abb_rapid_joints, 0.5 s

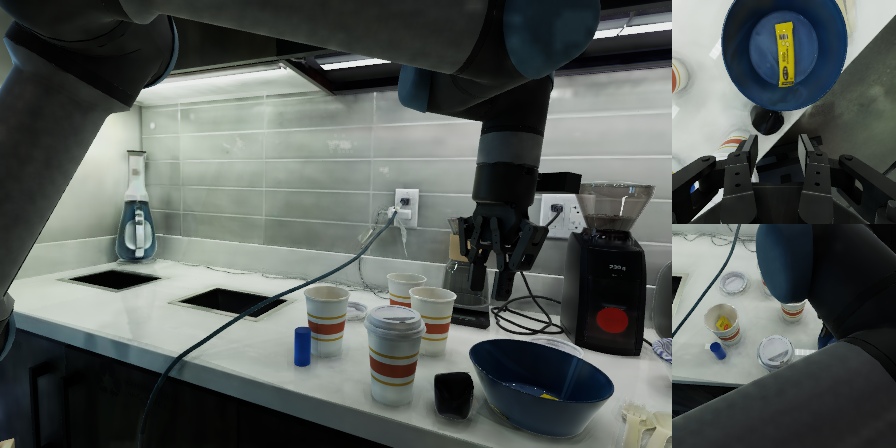R joints -203 -61 67 -90 -91 -8, 668 -139 191, -10 1 -99, -25 -97 1, 37. Camera 253 -410 308, 53 84 -10, 85 -53 3
MoveAbsJ [-202.5,-60.7,66.9,-90.1,-91.5,-8.1], vmax, fine, tool0;
g_MoveTo 37.3;

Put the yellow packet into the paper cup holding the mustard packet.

MoveAbsJ [-202.3,-46.3,48.5,-84.2,-91.8,-14.1], vmax, fine, tool0;
g_MoveTo 37.1;
